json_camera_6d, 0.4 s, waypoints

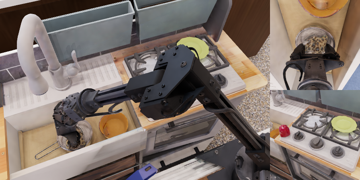R -172 122 610, -20 56 81, 35 81 -47, 55. Camera 501, 0 -56 -83
{"arm": {"position": [-0.172, 0.122, 0.610], "rotation": [0.915, -0.192, 0.354, 0.352, 0.809, -0.471], "gripper": 0.055}}

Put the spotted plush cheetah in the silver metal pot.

{"arm": {"position": [-0.169, 0.102, 0.582], "rotation": [0.915, -0.192, 0.354, 0.352, 0.809, -0.471], "gripper": 0.056}}
